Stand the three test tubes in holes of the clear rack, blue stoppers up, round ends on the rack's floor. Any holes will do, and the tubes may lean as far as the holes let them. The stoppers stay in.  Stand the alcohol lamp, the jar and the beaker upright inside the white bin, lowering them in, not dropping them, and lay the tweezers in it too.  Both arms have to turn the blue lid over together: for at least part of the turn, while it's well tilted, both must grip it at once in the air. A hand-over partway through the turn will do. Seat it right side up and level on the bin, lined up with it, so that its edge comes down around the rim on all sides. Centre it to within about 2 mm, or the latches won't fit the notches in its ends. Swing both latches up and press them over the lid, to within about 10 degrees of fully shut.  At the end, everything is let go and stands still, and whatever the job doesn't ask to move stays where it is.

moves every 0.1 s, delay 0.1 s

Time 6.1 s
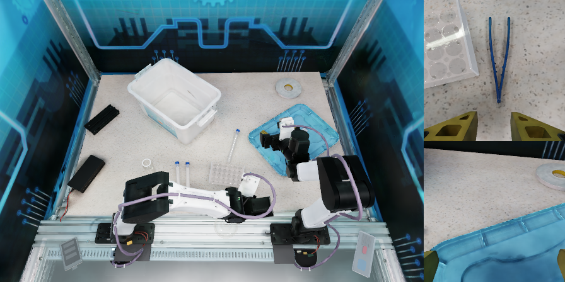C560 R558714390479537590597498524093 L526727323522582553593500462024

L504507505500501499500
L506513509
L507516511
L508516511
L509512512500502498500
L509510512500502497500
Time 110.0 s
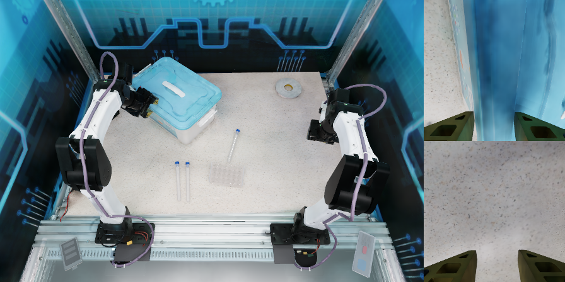C560 R594706374506597525597500474030 L442694399537584539553447566029

L499502501
L499502501
L499502500
L499502500
L499502500
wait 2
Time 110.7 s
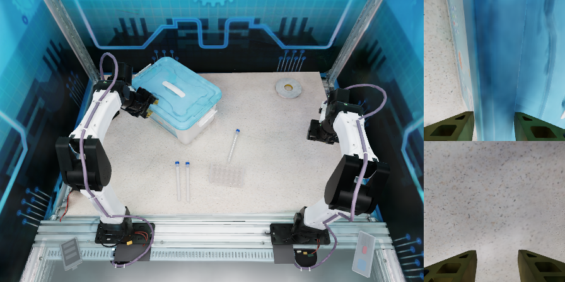C560 R594706374506597525597500474030 L442695399538584539553446565029

hold
L500501500500500501537
L500501500500500501537
L500500501500500501526
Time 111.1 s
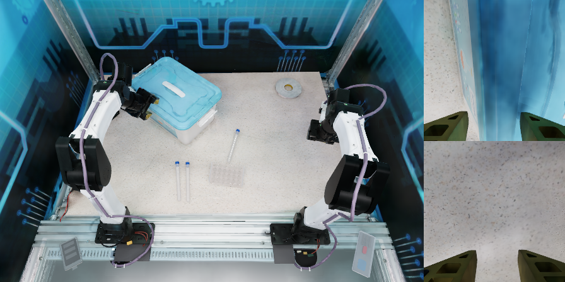C560 R594706374506597525597500474030 L442696398538585536553448567064

L500496505
L500496506503500500500
L500495506503500500500
L500496506
L500496506
L500496506
L500496506
L500496506
L500496505
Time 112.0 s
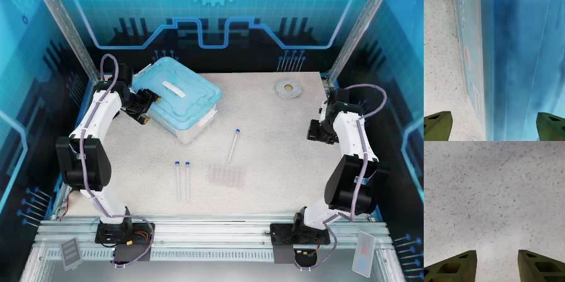C560 R594706374506597525597500474030 L442696398538585536553448567065

L500496505
L500497504
L500499502
hold
